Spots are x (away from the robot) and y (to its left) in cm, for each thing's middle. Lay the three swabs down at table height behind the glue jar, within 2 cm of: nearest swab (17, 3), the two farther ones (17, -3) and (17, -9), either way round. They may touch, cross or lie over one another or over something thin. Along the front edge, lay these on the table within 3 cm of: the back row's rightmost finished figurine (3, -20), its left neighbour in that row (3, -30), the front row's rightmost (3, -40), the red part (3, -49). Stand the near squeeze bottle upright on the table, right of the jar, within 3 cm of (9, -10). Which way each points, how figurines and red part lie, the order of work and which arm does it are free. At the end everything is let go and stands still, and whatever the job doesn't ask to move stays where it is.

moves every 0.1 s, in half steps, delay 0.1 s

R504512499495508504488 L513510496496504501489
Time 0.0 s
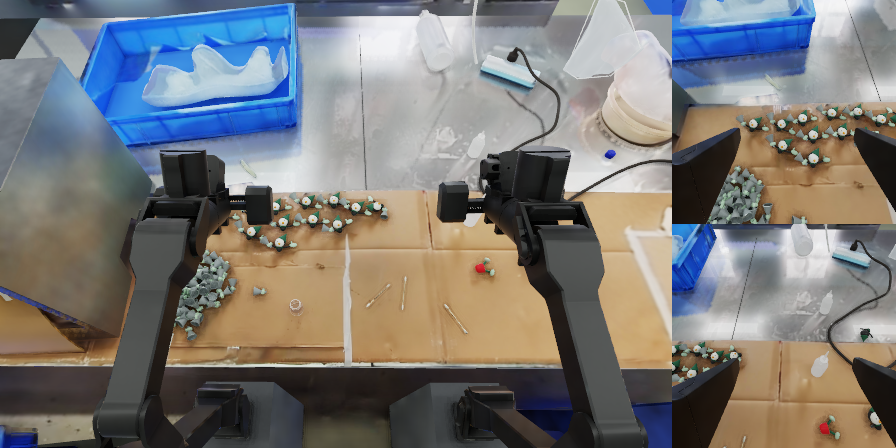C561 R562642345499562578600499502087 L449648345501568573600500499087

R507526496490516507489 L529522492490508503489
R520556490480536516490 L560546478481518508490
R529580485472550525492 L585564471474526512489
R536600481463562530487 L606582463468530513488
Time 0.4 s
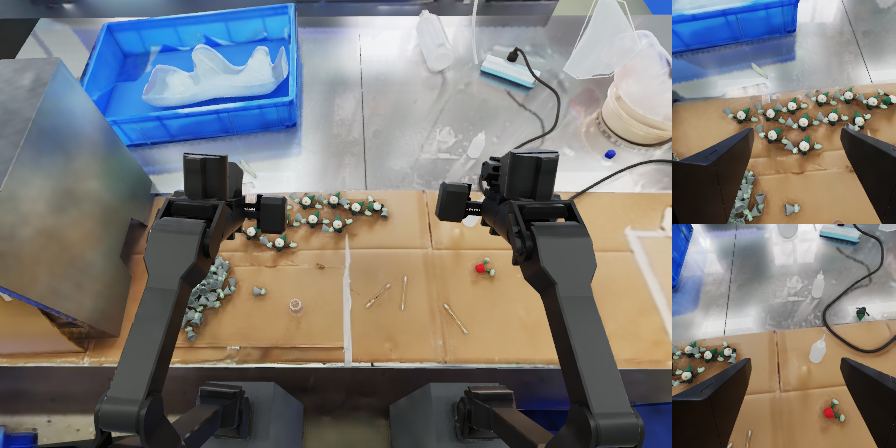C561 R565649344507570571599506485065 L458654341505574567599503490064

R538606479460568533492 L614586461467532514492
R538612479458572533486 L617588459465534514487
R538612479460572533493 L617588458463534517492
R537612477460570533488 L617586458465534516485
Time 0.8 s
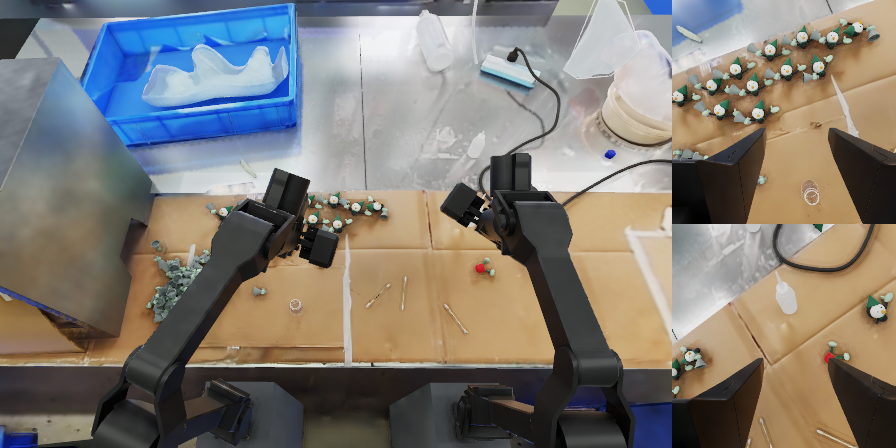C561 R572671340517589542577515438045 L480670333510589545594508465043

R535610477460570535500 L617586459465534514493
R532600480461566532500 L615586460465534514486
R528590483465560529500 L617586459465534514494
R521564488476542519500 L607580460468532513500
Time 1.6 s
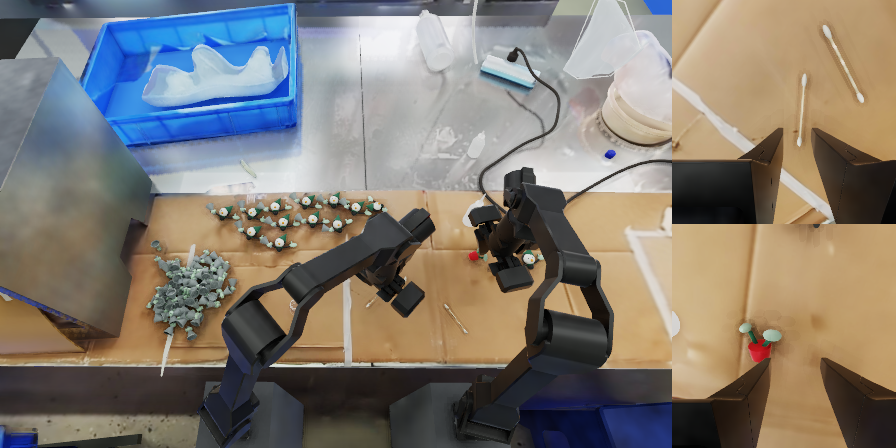C561 R582700333501600499521498402038 L520700318501600501571500429021

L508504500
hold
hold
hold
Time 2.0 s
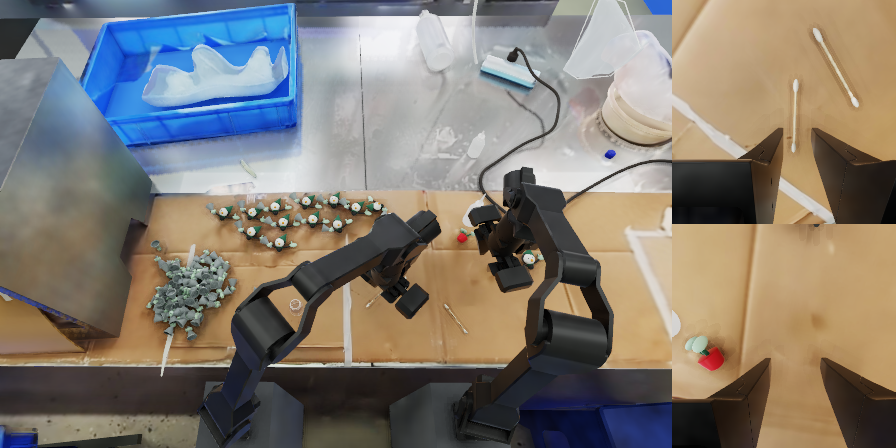C561 R582700333501600499521499402038 L521701317500600500569500428021

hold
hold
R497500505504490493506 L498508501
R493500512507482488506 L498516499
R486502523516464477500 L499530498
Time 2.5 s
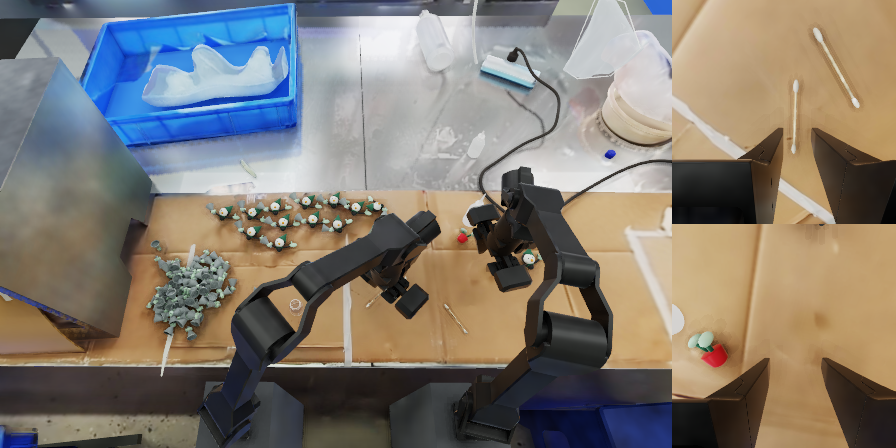C561 R581700334503600501524500403042 L521702317500600500569500428021

R480502531522452469500 L502538499
R475500543528440461500 L500534500
R474500545529434456500 L498526499
R476502545527438457500 L500514500500502500488
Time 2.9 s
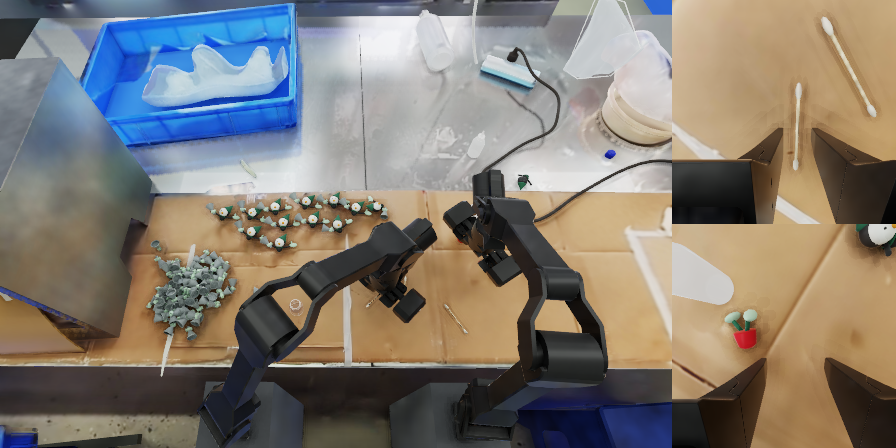C561 R576700341521595521557505418044 L521709317500600500569500428021

R477506542526442461500 L500510500500502500488
R488514537519460472500 L500506500500500500489
R497522532513472482500 L500504500500500500495
R508530527506488492500 L499496498
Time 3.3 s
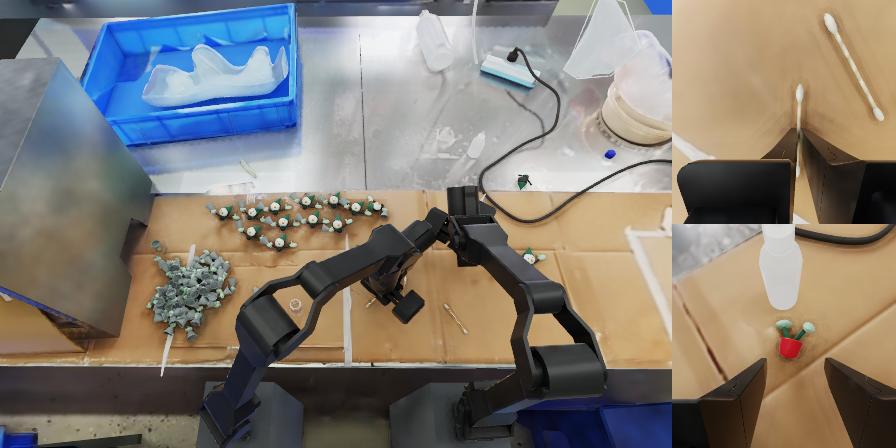C561 R573702349531584545583500444044 L521710317501600500569500427002

R511536522 L499490498
R513528515 L499472498
R508520512 L499458498
R506514507500500500474 L499458498
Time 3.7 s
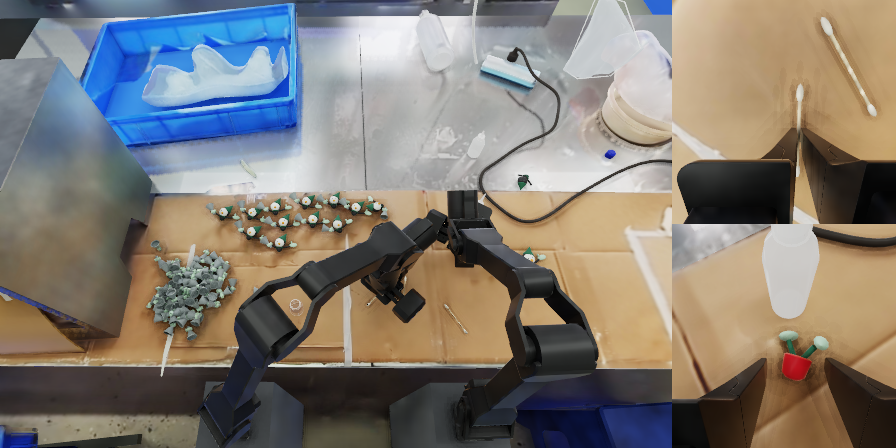C561 R575708353531582547585499447044 L521707317501600500569500427002

R501508504500500500474 L499466498
R501504502499500498479 L498482501
R500504500499500498488 L500494500
R499496498500500500489
